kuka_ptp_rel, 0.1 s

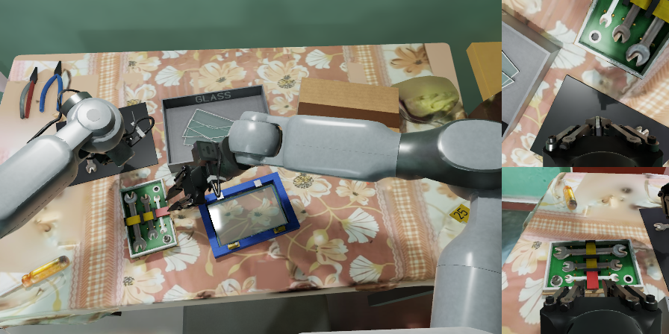R joints 32 71 -80 89 68 -23 -35, 403 204 74, -16 65 -74, 97 24 0, 28. L joints -24 -32 63 -95 23 -7 76, 541 332 58, 25 12 -96, -68 73 -8, 8. Camera 117 26 916, 41 -1 -91, -4 -100 0

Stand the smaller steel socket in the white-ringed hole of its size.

R: GRIP(27.3)
L: PTP_REL {A1 -0.34, A2 0.82, A3 -0.50, A4 0.29, A5 -3.26, A6 1.67, A7 -0.17}
L: GRIP(0.0)
